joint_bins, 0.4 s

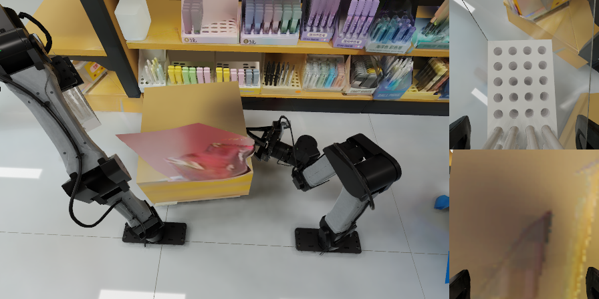R joints 26 100 20 84 -40 89, 284 -15 161, 40 91 4, 7 1 -100, 84. L joints 38 93 133 -93 0 0, 263 477 393, 47 37 -80, 61 -79 0, 76. Camera -166 40 857, 50 3 -87, 5 -100 0

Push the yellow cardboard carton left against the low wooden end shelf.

138 130 130 129 134 126 218 128 128 128 128 128 128 178
